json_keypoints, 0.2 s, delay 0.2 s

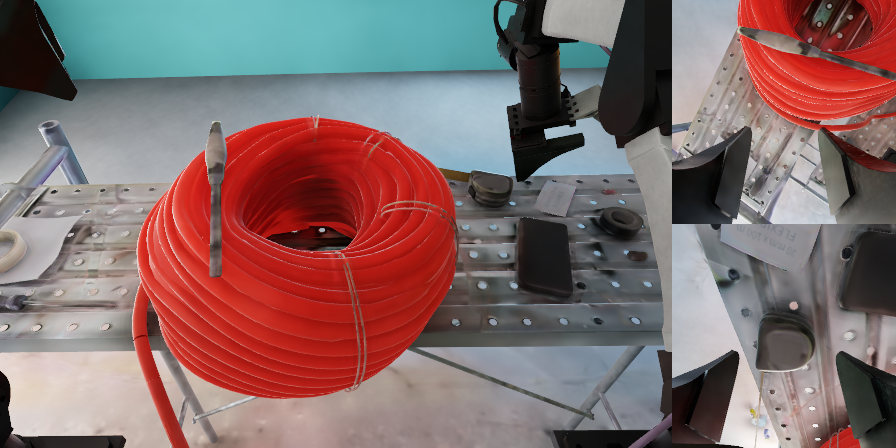R 494 -331 103, 2 -34 -94, -98 20 -9, 87. L 245 249 382, 49 -55 -67, -84 -49 -22, 59. Camera -146 -11 528, 74 2 -67, 0 -100 -2
{"right": {"points": [491.8, -290.0, 215.9, 545.8, -341.6, 108.0, 441.9, -320.1, 98.2]}, "left": {"points": [185.8, 314.8, 463.0, 211.9, 229.5, 373.5, 278.5, 268.2, 390.9]}}

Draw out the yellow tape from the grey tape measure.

{"right": {"points": [493.3, -284.4, 254.4, 561.8, -338.7, 156.3, 459.9, -317.5, 131.7]}, "left": {"points": [186.0, 314.8, 463.0, 211.6, 229.3, 373.5, 278.8, 268.3, 390.9]}}
